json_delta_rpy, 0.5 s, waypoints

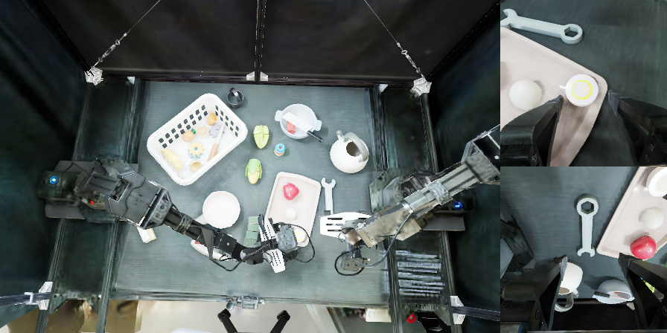R -76 -239 129, 30 0 -95, -1 100 0, 59. L -132 -127 25, 26 -78 -57, -94 -33 2, 53. Camera -233 18 1056, 30 0 -95, 3 -100 1

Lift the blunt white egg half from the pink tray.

{"right": {"position": {"x": -0.1, "y": 0.1, "z": 0.1}, "rotation": {"roll": 0.1, "pitch": 0.0, "yaw": 0.0}, "grip": 1.00}, "left": {"position": {"x": 4.0, "y": -1.1, "z": -0.7}, "rotation": {"roll": 0.0, "pitch": 0.1, "yaw": 0.5}, "grip": 0.88}}
